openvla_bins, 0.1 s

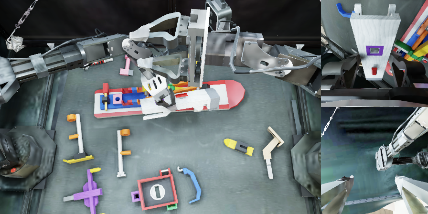R -32 -94 436, -98 -13 16, 9 46 88, 60. L 28 -14 742, 55 60 59, -22 -58 79, 51. Camera 849, -4 -35 -94

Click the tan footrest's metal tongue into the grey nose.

130 127 129 129 131 126 255 129 127 128 131 129 128 42
